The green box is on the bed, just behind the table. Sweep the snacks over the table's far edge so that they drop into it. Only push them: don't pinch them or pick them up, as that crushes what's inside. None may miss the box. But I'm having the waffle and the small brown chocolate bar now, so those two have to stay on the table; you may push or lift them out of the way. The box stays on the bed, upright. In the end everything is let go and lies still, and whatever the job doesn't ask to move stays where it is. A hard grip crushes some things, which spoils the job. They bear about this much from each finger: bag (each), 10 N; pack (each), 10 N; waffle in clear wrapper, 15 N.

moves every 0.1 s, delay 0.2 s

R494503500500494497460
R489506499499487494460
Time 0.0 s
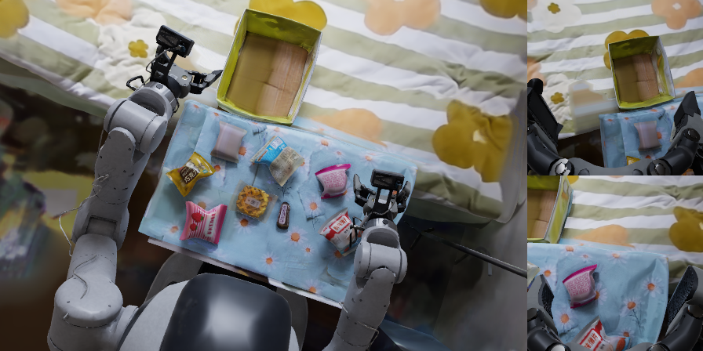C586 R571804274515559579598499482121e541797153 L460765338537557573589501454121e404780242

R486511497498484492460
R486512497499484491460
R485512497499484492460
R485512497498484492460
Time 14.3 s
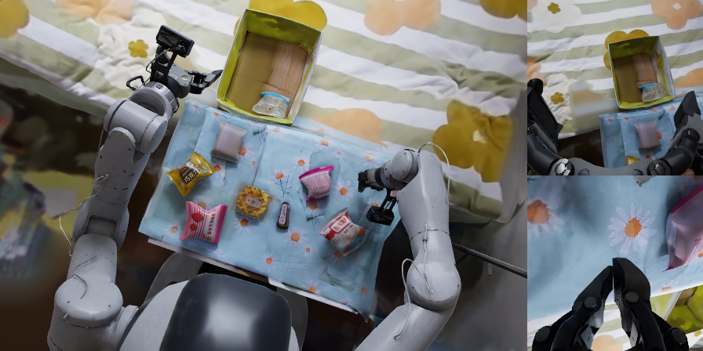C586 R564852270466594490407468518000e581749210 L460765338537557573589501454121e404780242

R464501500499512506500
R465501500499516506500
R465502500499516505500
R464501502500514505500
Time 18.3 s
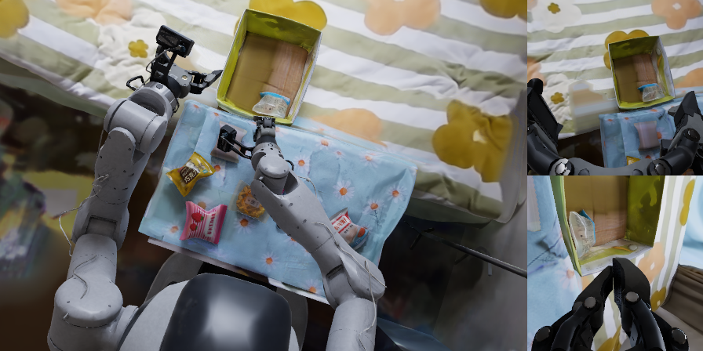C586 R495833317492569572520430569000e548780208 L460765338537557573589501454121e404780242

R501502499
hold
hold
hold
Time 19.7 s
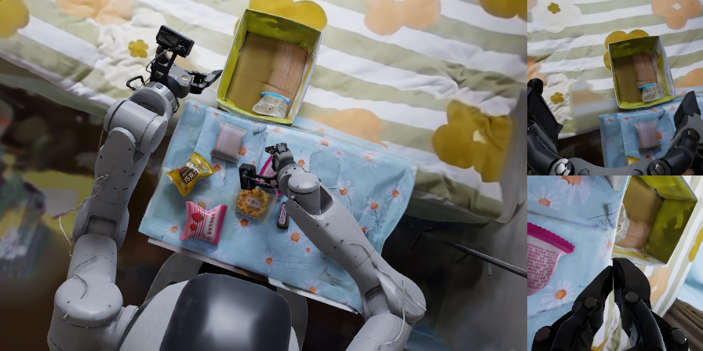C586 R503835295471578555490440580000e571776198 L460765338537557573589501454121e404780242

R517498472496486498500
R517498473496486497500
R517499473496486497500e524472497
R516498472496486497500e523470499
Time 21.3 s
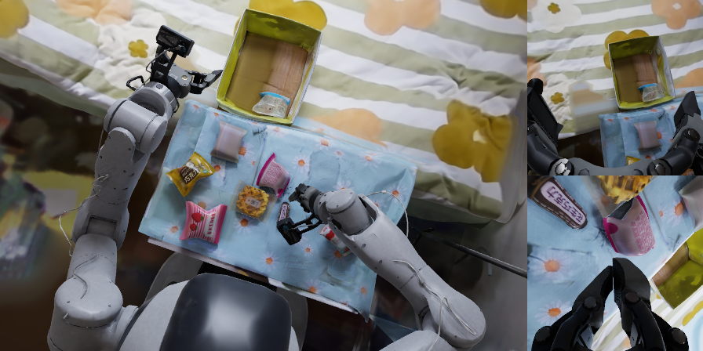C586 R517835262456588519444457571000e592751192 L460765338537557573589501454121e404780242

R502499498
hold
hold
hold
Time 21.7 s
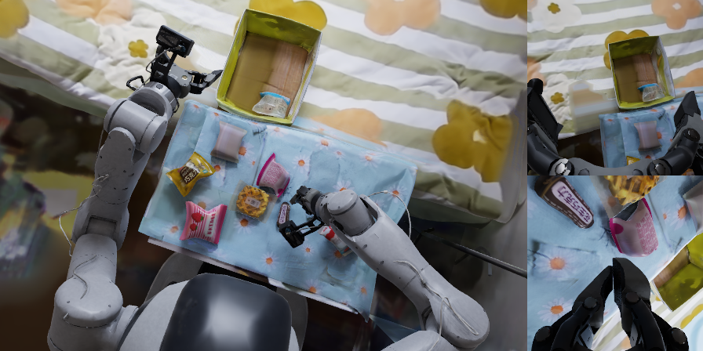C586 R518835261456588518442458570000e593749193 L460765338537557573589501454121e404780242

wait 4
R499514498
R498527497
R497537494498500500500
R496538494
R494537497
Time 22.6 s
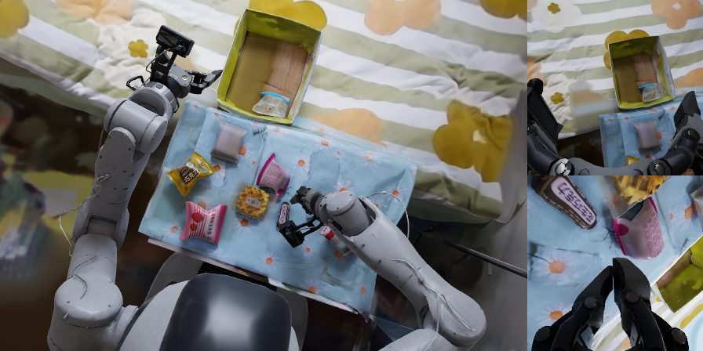C586 R518841261457588518442457569000e592751194 L460765338537557573589501454121e404780242

R491536499498500499500
R484522507498503499500
R477509514499506500500
R474501515500513501500
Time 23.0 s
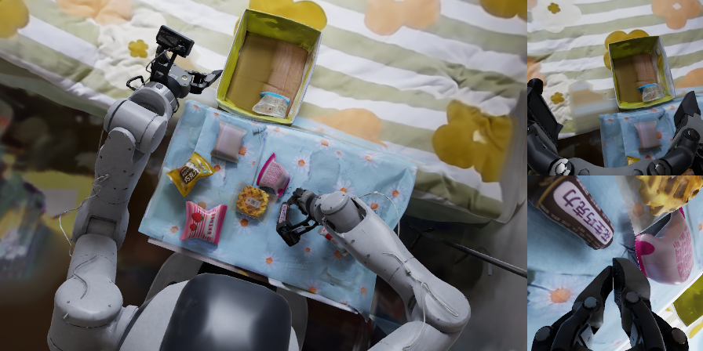C586 R516854261458589517442459570000e587757197 L460765338537557573589501454121e404780242

R475501511500518501500
R474502508499518501500
R473501509499518502500
R473500514500519502500
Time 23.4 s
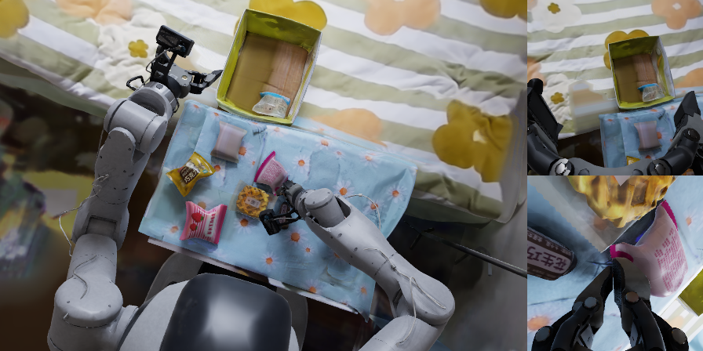C586 R508856267463590525457460581000e581764199 L460765338537557573589501454121e404780242

R475500517500519501500e476518507
R476501521500519501500e472516511
R478501525500518501500
R480501528499518501500
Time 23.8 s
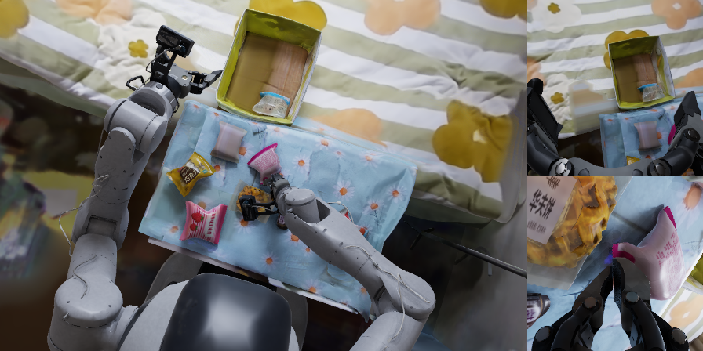C586 R500856275471589535482459589000e573772200 L460765338537557573589501454121e404780242

R482500531499517501500
R484500533500516501500
R487501534500515501500
R490501534500514501500
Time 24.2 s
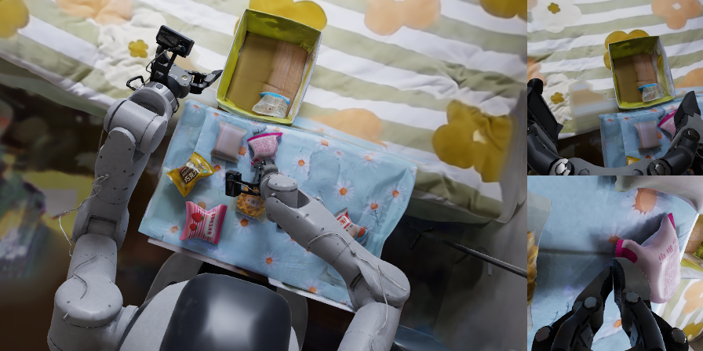C586 R494856287481589541505459591000e560776206 L460765338537557573589501454121e404780242

R493500535501514501500
R496499536501514501500
R498499536501514501500
R500498535506509501500
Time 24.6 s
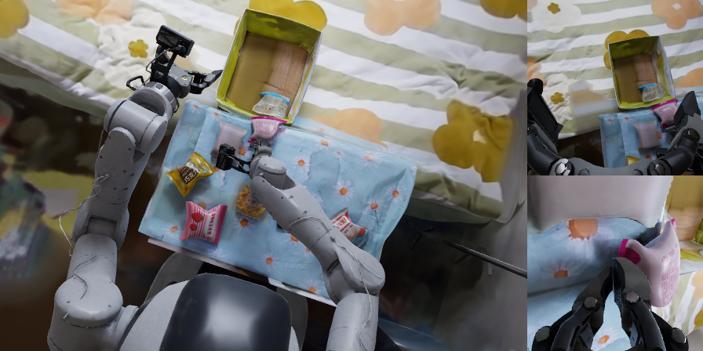C586 R492856301489589545524458588000e547776212 L460765338537557573589501454121e404780242

R502498533509504501500
R507500530513500502500
R509500530517499504500
R510498525516498504500
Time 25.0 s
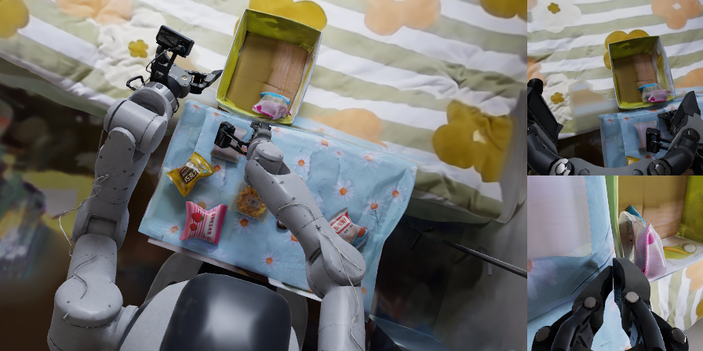C586 R493855316492583555533450580000e537774217 L460765338537557573589501454121e404780242

R511498519514498503500
R503479500508499502500
R498464482
R492453478e537508483
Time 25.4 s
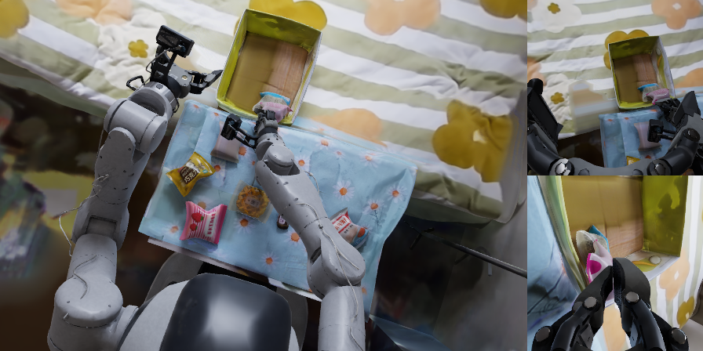C586 R496851326486568572534435568000e539774216 L460765338537557573589501454121e404780242

R494453479e528506484
R496474487
R498493495
R501503497
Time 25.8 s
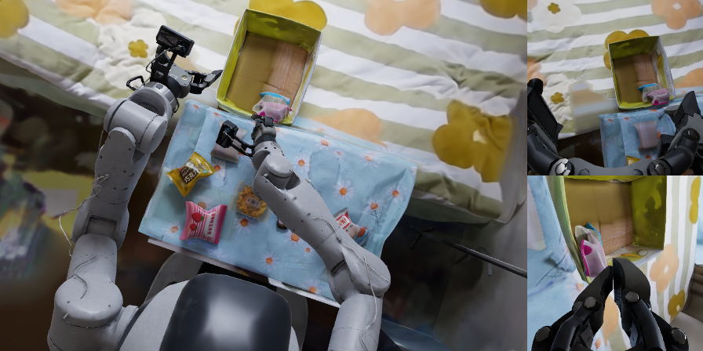C586 R493834318486567573534434567000e551776211 L460765338537557573589501454121e404780242

R500502498
R500502498
hold
hold
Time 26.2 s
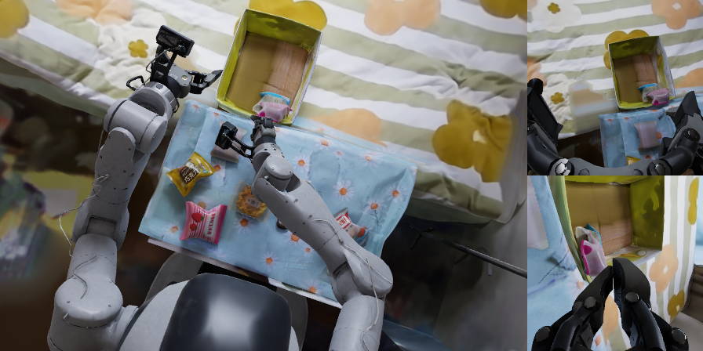C586 R493833318485567573534435568000e552776211 L460765338537557573589501454121e404780242

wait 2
R507500490499498499500
R515500479498495499500
R521502474498494498500
R523502472498494498500
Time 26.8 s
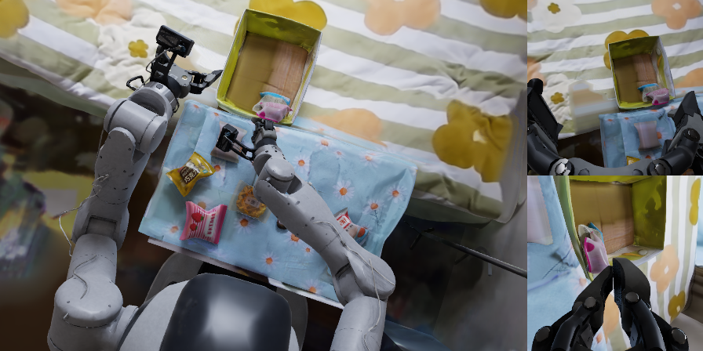C586 R494833315484568571533435569000e555776209 L460765338537557573589501454121e404780242

R521502471498493498500
R522501471498493498500
R523502471497493498500
R523501472497494498500
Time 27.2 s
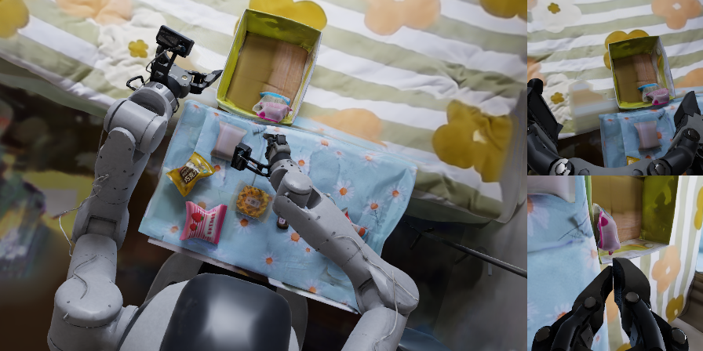C586 R502833304479571568524437574000e567775201 L460765338537557573589501454121e404780242

R523501472498494498500
R521501471498493498500
R522502471498493497500
R523501471498493497500
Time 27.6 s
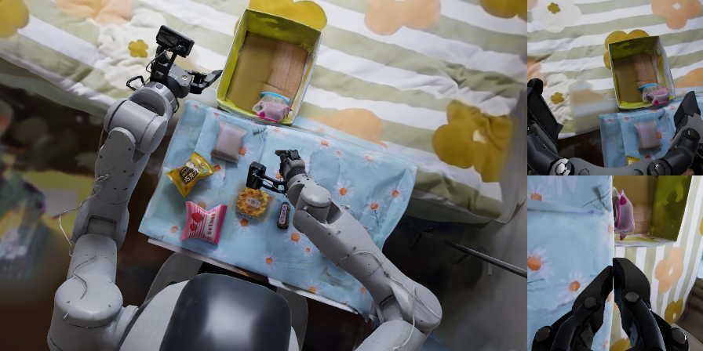C586 R510833292474573563516439578000e578772193 L460765338537557573589501454121e404780242

R523501472498494498500e520490474
R523500472498494498500e518489474
R522501471497494498500
R523501472498494497500
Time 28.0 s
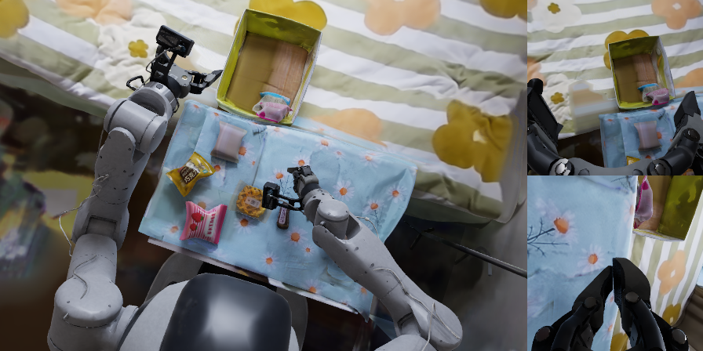C586 R518834280470576558506441581000e587767184 L460765338537557573589501454121e404780242

R523501472498493497500
R523501471498493498500
R524500473498494498500
R524500473498494497500
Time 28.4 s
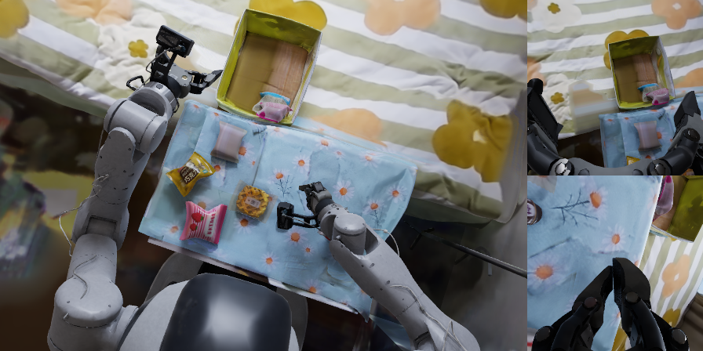C586 R526834269467579552496444583000e593761175 L460765338537557573589501454121e404780242

R524499473498494497500
R523499472498494498500
R523500472498494498500
R524500472497493497500
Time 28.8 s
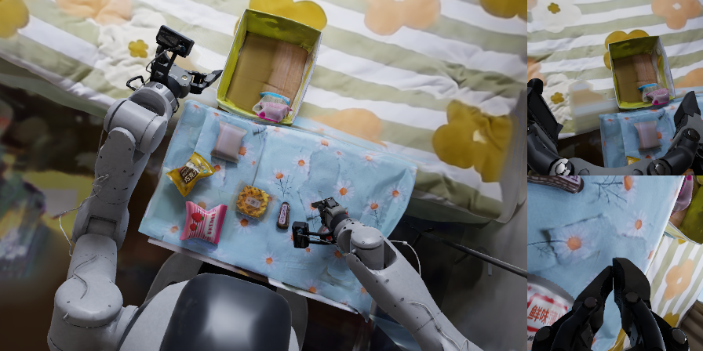C586 R534834257464581546487446583000e598753166 L460765338537557573589501454121e404780242

R524500473497493497500
R524499474498494497500
R523500472498494497500
R523500472498494498500
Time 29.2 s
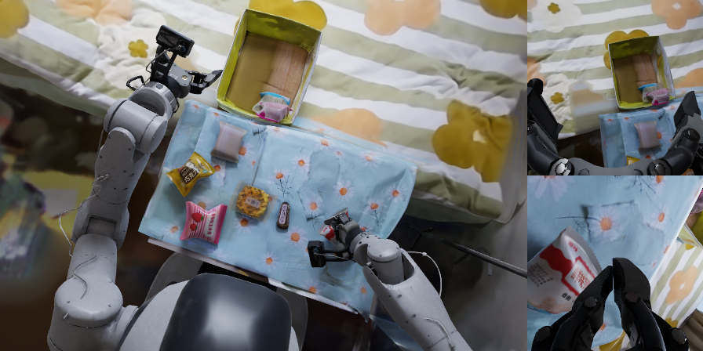C586 R542834246462584539477450583000e601746157 L460765338537557573589501454121e404780242

R523500472498494498500
R523500473498494498500
R522500474498494498500
R520500477498495497500
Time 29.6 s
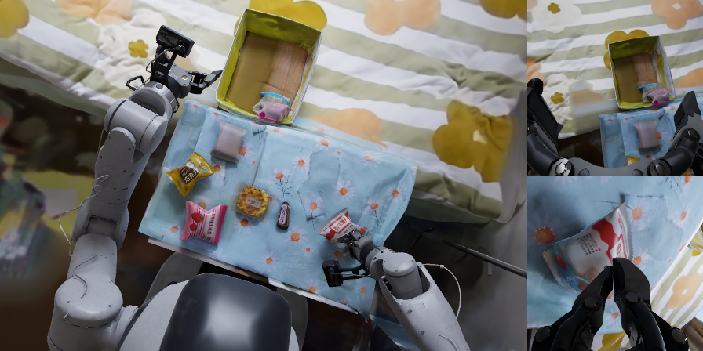C586 R551835234460586533467453582000e601739150 L460765338537557573589501454121e404780242

R516500483499497498500
R512499487499497499500
R511500487499497499500
R511501489
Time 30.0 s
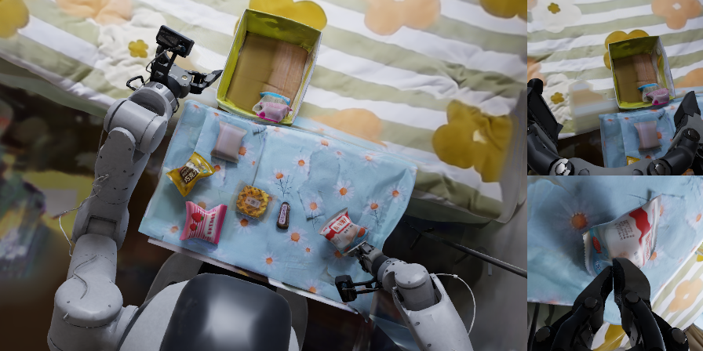C586 R557834225460587528460456580000e601733145 L460765338537557573589501454121e404780242

R509501491499499499500
R507501492
R506501493499498499500
R506501493
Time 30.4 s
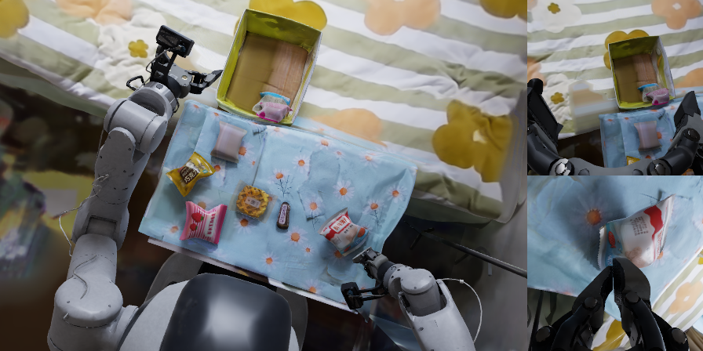C586 R560834221460588526458457580000e600731142 L460765338537557573589501454121e404780242

R506501494
R506501493499499499500
R504502495
R503501498
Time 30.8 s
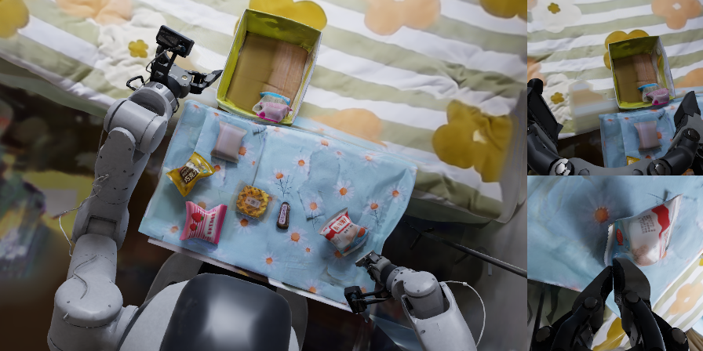C586 R562834219460588525456457579000e600730141 L460765338537557573589501454121e404780242

R502501499
R501501499
hold
hold
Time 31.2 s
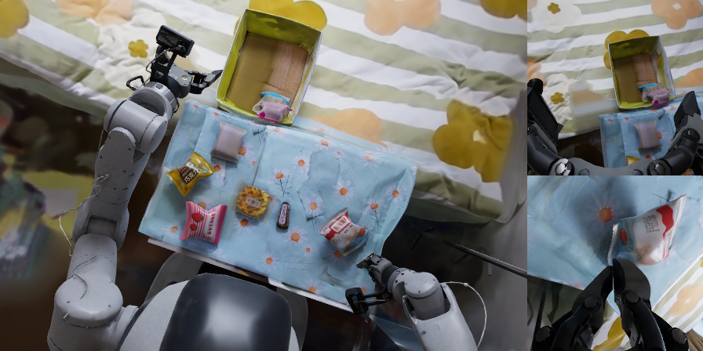C586 R562834218460588524455458579000e600730141 L460765338537557573589501454121e404780242

hold
R502514499
R503528499
R501535498
R500536498499499500500
R499536500
R497535502
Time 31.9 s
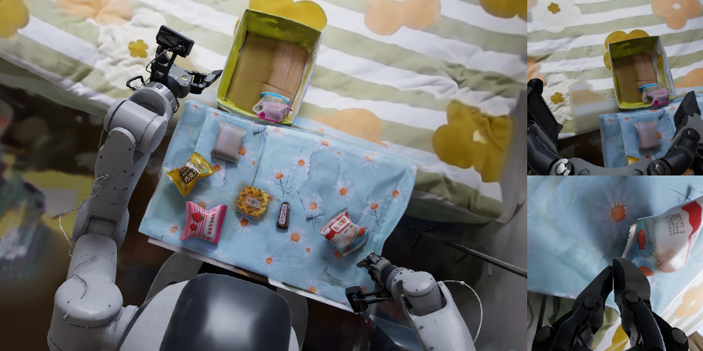C586 R564845218461589524455459579000e601735145 L460765338537557573589501454121e404780242

R489523514499499501500
R481510524499498501500
R477500534501497501500
R479498536502496500500
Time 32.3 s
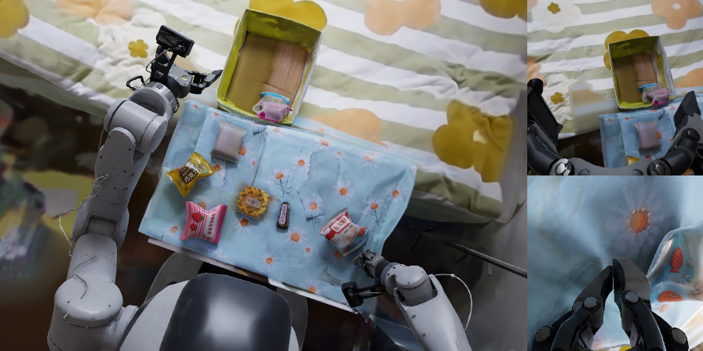C586 R562856220461589522454461580000e601743152 L460765338537557573589501454121e404780242

R479498536502496500500
R478498535502497500500
R477497534501497501500
R476497533501497501500
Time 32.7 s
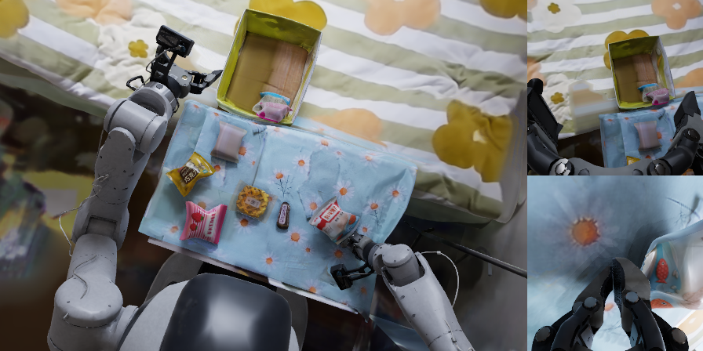C586 R554857232460589520450460577000e599750160 L460765338537557573589501454121e404780242

R476497534e491519522
R475497533e489519522
R474499531
R474499530
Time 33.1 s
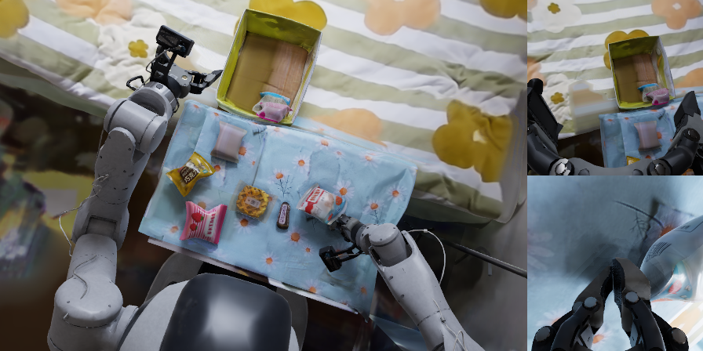C586 R546856244460589520448460576000e597756169 L460765338537557573589501454121e404780242

R474497532
R474497532
R474497532
R474497532
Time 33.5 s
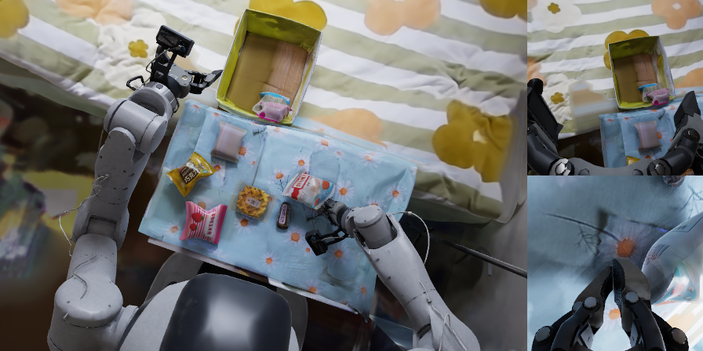C586 R537857255459589519448460576000e592762178 L460765338537557573589501454121e404780242

R475496530501502501500
R478496526
R483497520501501500500
R486498517501501500500
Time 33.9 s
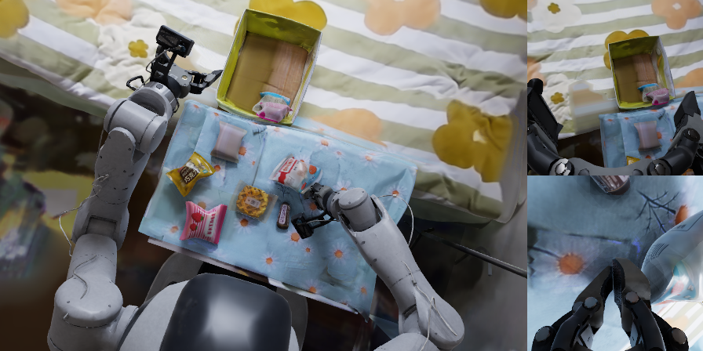C586 R528857265459589520450460576000e586767187 L460765338537557573589501454121e404780242

R488497515e494497515
R490497513501502500500e495495515
R493497512
R493498509
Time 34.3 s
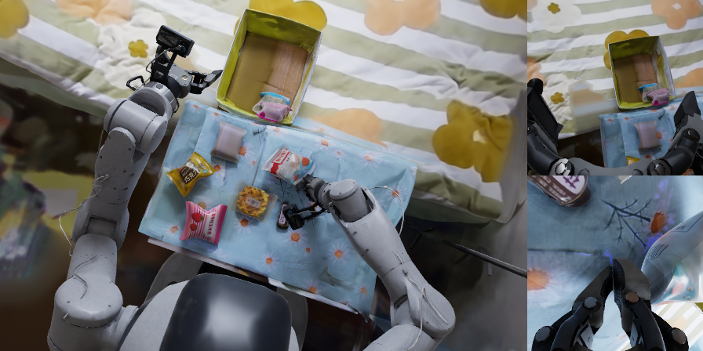C586 R523857271460589521451459577000e582768193 L460765338537557573589501454121e404780242

R494498508
R494498508
R494498508500501501500
R494498507
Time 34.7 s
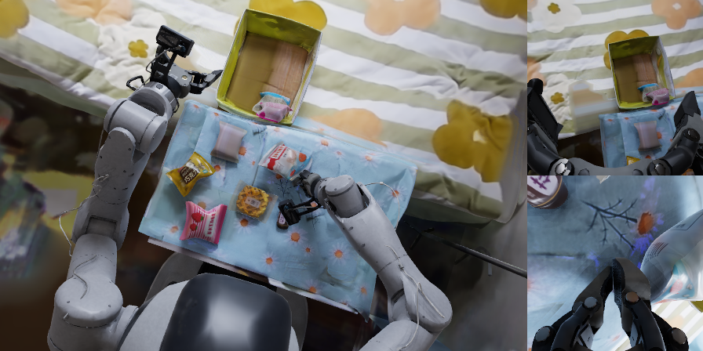C586 R521857274460589522452459578000e581767196 L460765338537557573589501454121e404780242

R497498505e499495507
R498498503e501494506
R500498503
R499498503
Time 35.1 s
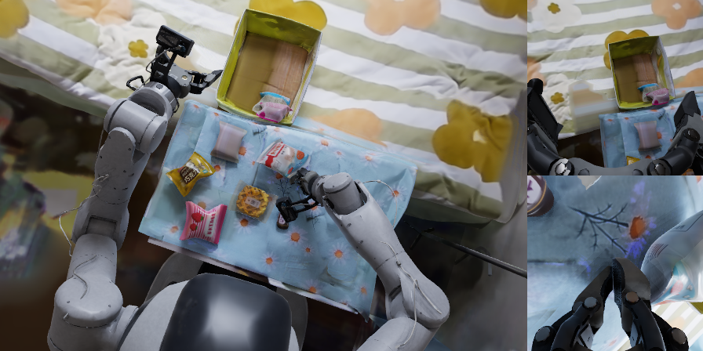C586 R519857275459589522453459578000e580767197 L460765338537557573589501454121e404780242

R499498502
R499498502
R499498502
R499499501
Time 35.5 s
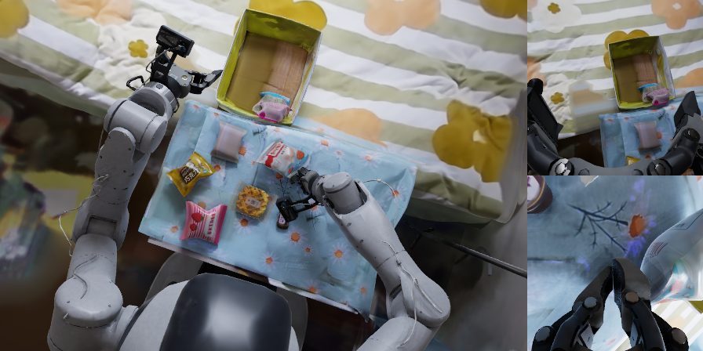C586 R519857276460589522453459578000e580767198 L460765338537557573589501454121e404780242

hold
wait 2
R492499511500502499500
R484499521500504499500
R476498527500504501500
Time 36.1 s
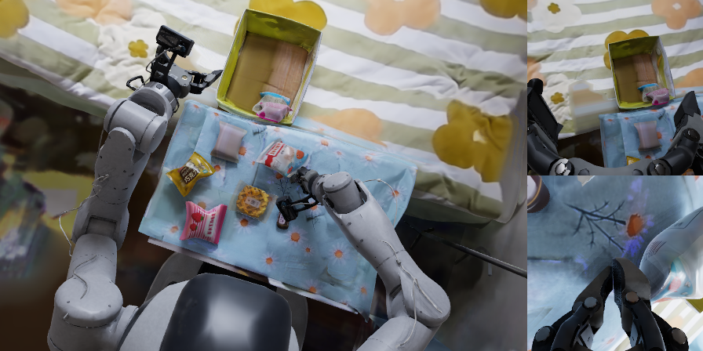C586 R519856277460589522453459578000e579767199 L460765338537557573589501454121e404780242

R476499527500504500500
R478499528501505500500
R477499529501506501500e475499522
R478500528501507501500e474497522
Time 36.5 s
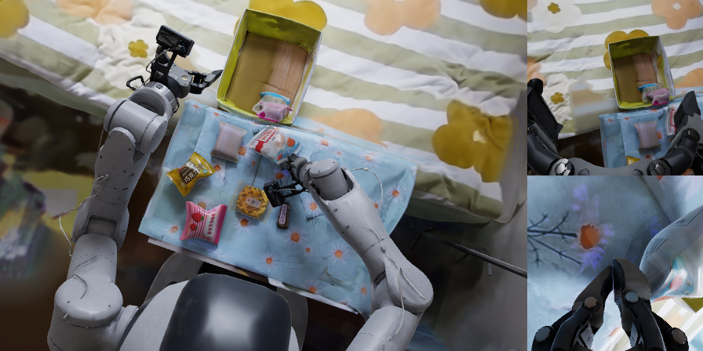C586 R511856287463589525458459581000e571769206 L460765338537557573589501454121e404780242

R480499529501506499500
R480499529503506501500
R479499530505507502500
R481501529505508502500
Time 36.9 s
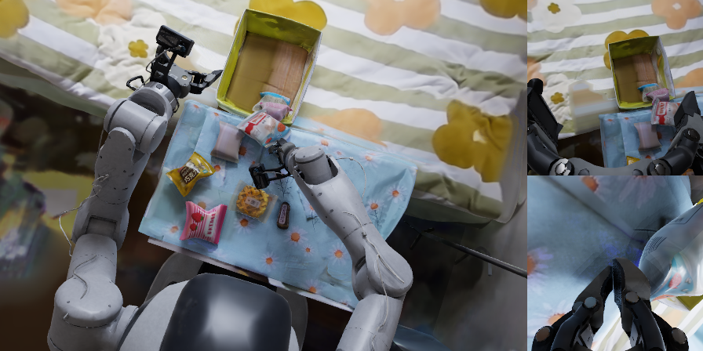C586 R503856299464588531466457584000e560769214 L460765338537557573589501454121e404780242

R479502527505508502500
R483501525509505501500
R486501523512503500500
R491504521514503498500
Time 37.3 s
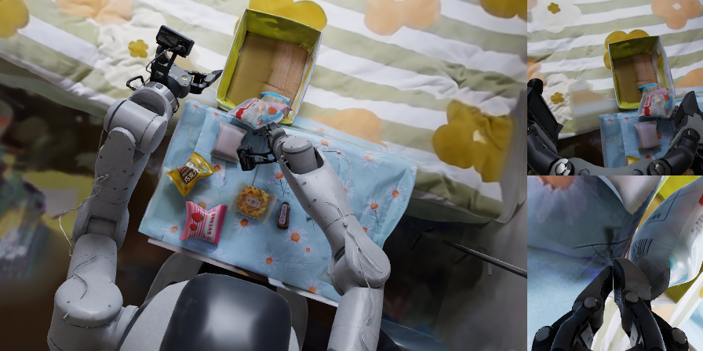C586 R496855312466584543476448582000e549770218 L460765338537557573589501454121e404780242

R492504520516503496500
R492499514514503496500
R493495509512502497500
R498477495507501499500
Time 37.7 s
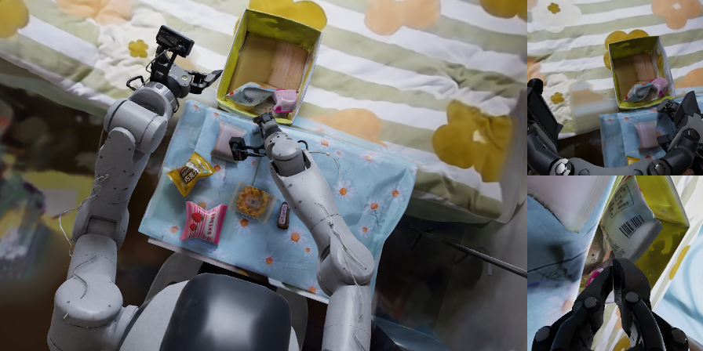C586 R493854322472573562478432570000e543772218 L460765338537557573589501454121e404780242

R503462481
R509454478
R511455480
R507472489
